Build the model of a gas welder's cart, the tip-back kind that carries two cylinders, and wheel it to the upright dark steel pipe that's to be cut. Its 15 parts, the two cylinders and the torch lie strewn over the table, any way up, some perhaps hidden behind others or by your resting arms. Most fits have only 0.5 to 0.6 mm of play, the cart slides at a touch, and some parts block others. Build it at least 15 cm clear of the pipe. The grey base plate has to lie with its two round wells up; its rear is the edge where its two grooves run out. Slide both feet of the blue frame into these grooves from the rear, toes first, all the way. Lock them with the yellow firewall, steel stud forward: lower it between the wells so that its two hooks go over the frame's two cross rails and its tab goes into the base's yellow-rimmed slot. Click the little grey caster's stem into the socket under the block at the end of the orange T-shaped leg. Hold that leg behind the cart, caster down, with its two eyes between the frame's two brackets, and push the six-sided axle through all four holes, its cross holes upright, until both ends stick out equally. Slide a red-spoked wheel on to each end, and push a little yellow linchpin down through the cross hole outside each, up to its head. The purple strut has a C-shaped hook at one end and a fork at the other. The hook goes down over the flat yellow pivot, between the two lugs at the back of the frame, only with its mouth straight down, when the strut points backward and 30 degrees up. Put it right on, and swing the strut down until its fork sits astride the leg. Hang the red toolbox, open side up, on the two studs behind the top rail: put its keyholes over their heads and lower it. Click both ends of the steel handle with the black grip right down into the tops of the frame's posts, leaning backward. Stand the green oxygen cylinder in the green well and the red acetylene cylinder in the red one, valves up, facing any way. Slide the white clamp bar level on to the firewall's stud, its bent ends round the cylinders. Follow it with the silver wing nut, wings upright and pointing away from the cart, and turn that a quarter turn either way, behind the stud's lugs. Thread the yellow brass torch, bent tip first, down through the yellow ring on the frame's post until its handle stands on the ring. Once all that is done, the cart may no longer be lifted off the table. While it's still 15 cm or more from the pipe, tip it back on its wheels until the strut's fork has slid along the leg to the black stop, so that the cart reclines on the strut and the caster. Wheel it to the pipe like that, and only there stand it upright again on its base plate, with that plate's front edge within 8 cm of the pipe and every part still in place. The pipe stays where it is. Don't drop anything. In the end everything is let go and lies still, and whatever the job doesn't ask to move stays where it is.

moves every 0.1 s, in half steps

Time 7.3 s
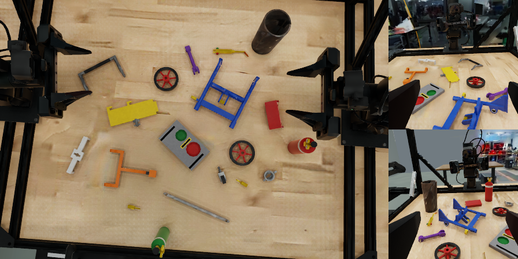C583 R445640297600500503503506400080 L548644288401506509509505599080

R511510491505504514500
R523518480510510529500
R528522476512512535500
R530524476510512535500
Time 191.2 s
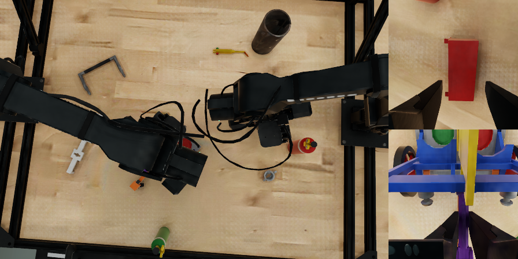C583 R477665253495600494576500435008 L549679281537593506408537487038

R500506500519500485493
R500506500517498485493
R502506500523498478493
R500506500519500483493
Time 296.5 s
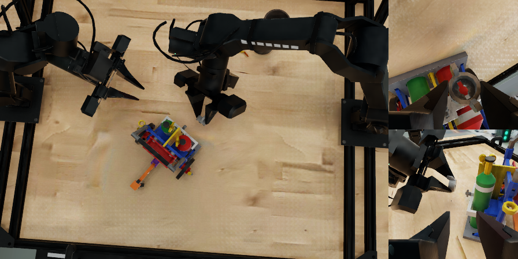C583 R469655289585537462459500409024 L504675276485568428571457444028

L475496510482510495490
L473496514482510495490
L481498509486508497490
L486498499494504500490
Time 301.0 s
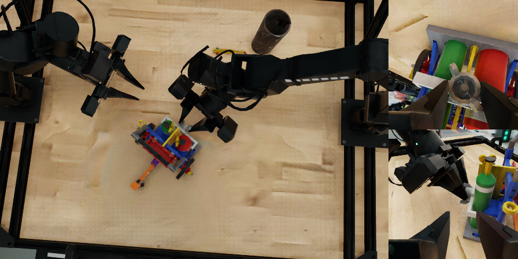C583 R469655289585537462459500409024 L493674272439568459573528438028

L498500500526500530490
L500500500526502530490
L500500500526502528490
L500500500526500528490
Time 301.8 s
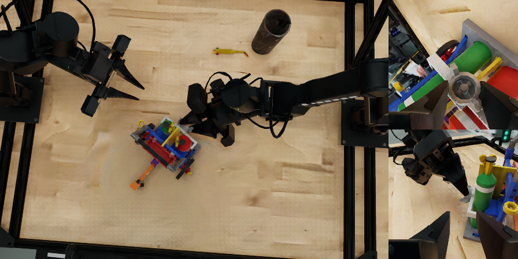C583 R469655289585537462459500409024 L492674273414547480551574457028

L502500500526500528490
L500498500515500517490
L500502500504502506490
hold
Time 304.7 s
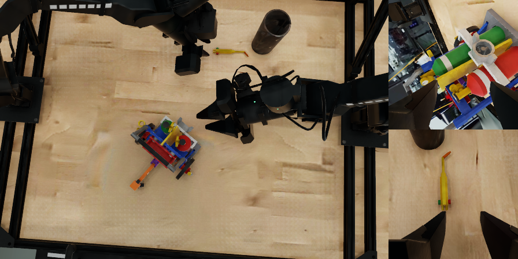C583 R509674324558582495493499400031 L504660273410540484543583464047

R521512519503494510500 L502478504
R521512519503496510500 L502478504
R521512519503494508500 L500480504
R515512517503496508500 L500482504
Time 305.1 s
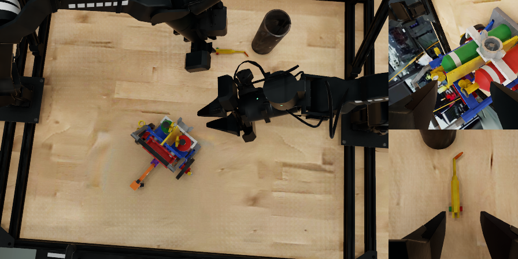C583 R513676327553585498495501400031 L504656274410540484543583464047

R511508511500496506500 L500488502
R508508503 L500494502
R506510502 L500496500
R506512502
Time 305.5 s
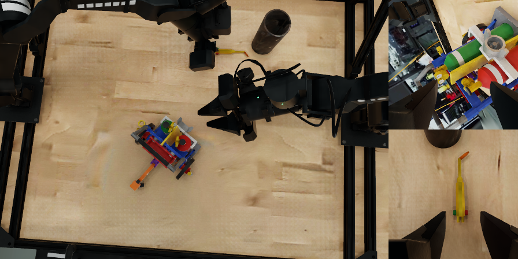C583 R515678328551586499497501400031 L504655274410540484543583464047

R506510502
R506508500
R506510500
R504508500
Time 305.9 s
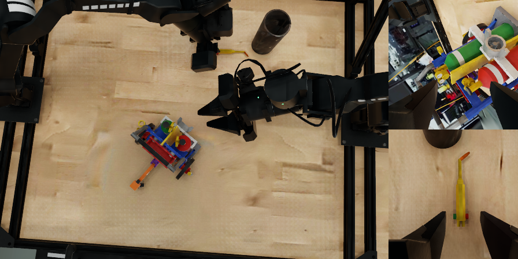C583 R516680328551586499497501400031 L504655274410540484543583464047

R502504500
hold
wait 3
R508514501
R516526499
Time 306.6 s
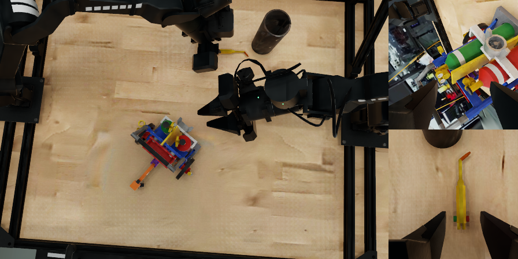C583 R517682328551586499497501400031 L504655274410540484543583464047

R514524499
R510518499
R510514499
R510512501
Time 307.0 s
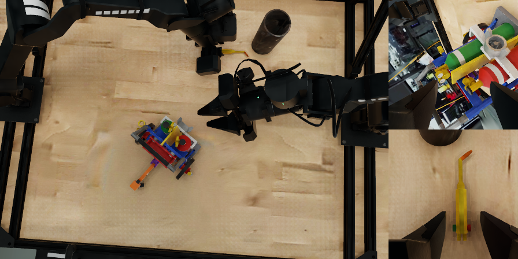C583 R519686328551586499497501400031 L504655274410540484543583464047

R506512502
R504506500
R504506500
R504508500
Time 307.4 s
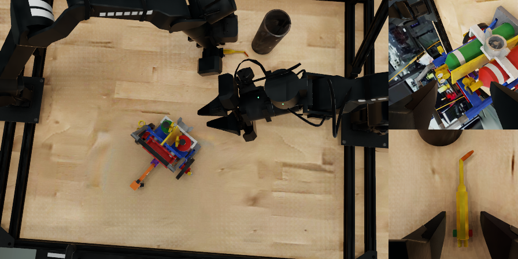C583 R520688328551586499497501400031 L504655274410540484543583464047

R504508500
R506508500
R504506502
R502502500500500500469
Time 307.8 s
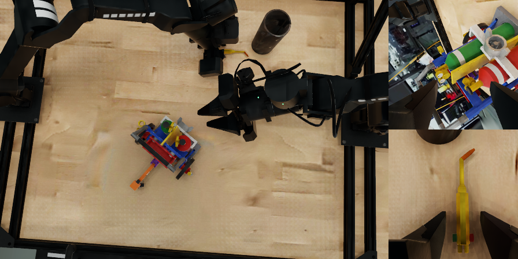C583 R521689328551586499497501400025 L504655274410540484543583464047

R502498500500500500469
R500500500500500500481
R500500500500500500490
R500500500500500500490
R500498500500500500490
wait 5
R498484496504504500490
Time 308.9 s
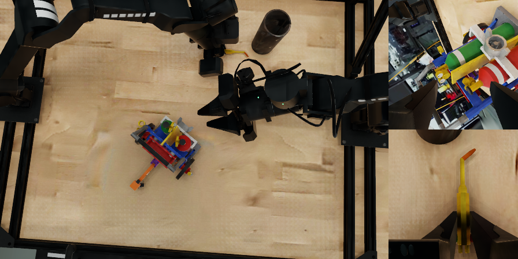C583 R521689328550586499497501400011 L504655274410540484543583464047

R495466492506508498490
R485462487516518495490
R479470479524526494490
R472476476528530494490
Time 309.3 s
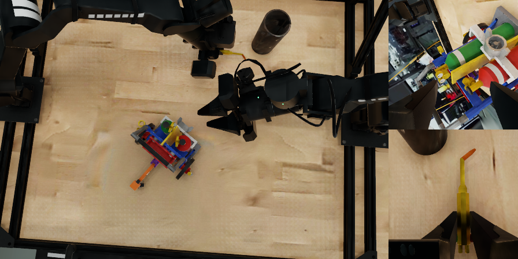C583 R518683325553585501483512402011 L504655274410540484543583464047

R472472478528530492490
R469470480528528492490
R469470480528528492490
R466470478528528492490
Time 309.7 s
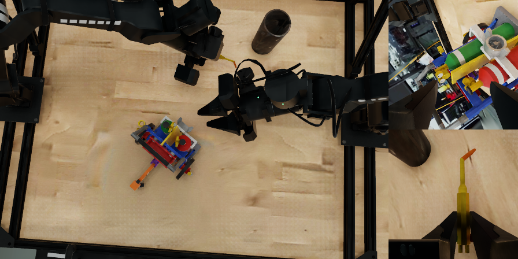C583 R512677320559581505465531412011 L504655274410540484543583464047

R465468480530530494490
R464468478530530494490
R463468480528528494490
R462468478528528492490
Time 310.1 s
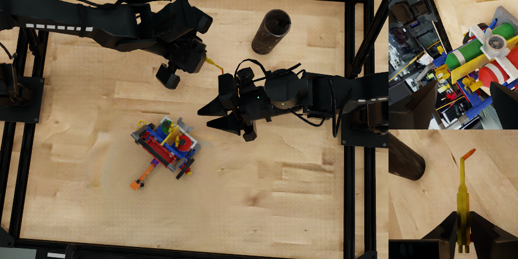C583 R504670316564577507450548428011 L504655274410540484543583464047

R462466478528528492490
R462470478530528494490
R462470478530528494490
R462470478530528492490
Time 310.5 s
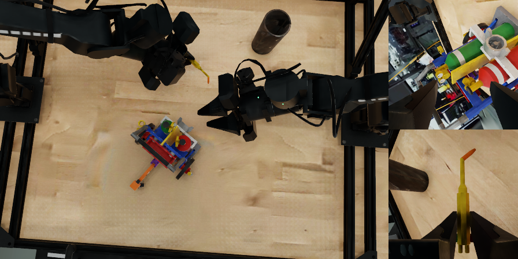C583 R498665312568573508441561448011 L504655274410540484543583464047

R464470476528530492490
R464472476528530492490
R466472476530528492490
R466474474530528492490
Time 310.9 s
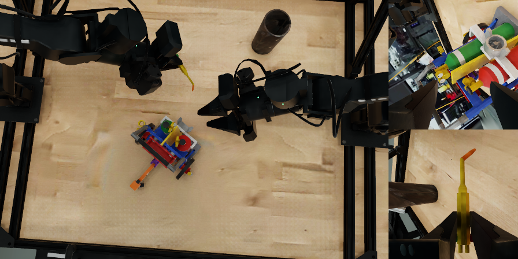C583 R490658306575566506436574477011 L504655274410540484543583464047

R468474474530528492490
R468474474528528492490
R468476474528528492490
R470476474530528492490
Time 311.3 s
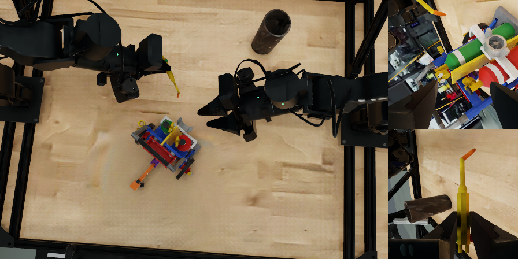C583 R483653301579561503439579504011 L504655274410540484543583464047

R472476472530528492490
R472476472530528492490
R474478472527528490490
R474480472527528490490
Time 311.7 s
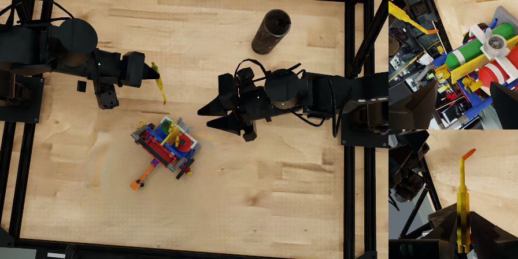C583 R478649296583556497448579532011 L504655274410540484543583464047

R476478470527528490490
R476476470529528488490
R478478467527528488490
R478480467527528488490
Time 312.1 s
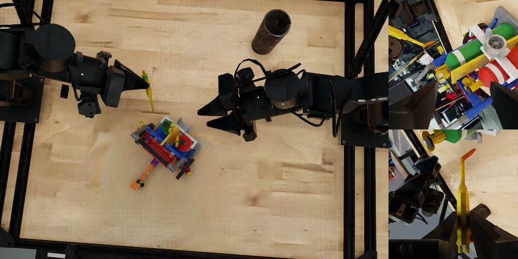C583 R473644290586550490463574555011 L504655274410540484543583464047

R478478469527528488490
R478480467527528488490
R480480467527528486490
R487490479517516491490
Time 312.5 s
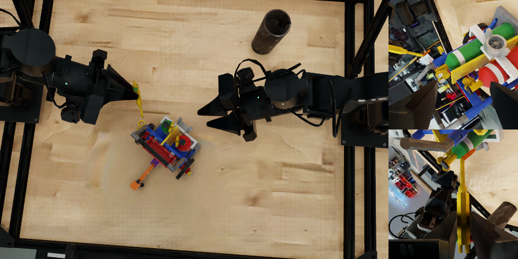C583 R469641284587545482481565573011 L504655274410540484543583464047

R489492481514514493490
R489490479514516493490
R489490479515516491490
R493494486510510493490
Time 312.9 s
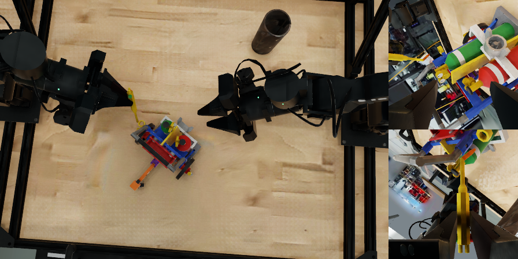C583 R467639280587543477492559580011 L504655274410540484543583464047

R498504494504504498490
R500510500
R500512500
R500510500
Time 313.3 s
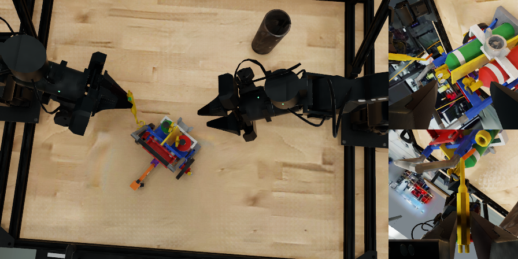C583 R467640280588542477493559581011 L504655274410540484543583464047

R500510500
R500510500
R500512500502502500490
R500508500
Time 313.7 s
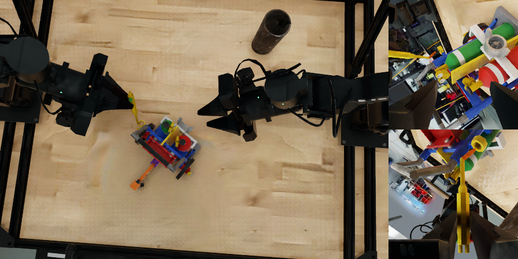C583 R467642280587542477493558581011 L504655274410540484543583464047

hold
hold
hold
R500502500498498500490
